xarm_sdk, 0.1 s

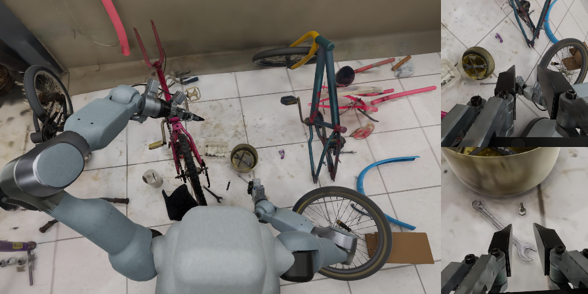R 350 -188 60, 63 9 -77, 14 -99 0, 23. L 487 84 620, 11 -76 -64, -57 -58 58, 22. Camera 63 -2 1463, 34 0 -94, 2 -100 0
right.set_servo_cartesian([349.8, -188.2, 59.8, -179.8, -39.5, 8.2])
right.set_gripper_position(190)
left.set_servo_cartesian([486.9, 84.0, 620.3, 137.7, -29.7, -20.2])
left.set_gripper_position(181)

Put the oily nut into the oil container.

right.set_servo_cartesian([345.3, -190.7, 55.3, -180.3, -39.9, 9.6])
right.set_gripper_position(203)
left.set_servo_cartesian([486.9, 84.0, 620.2, 137.7, -29.7, -20.2])
left.set_gripper_position(182)
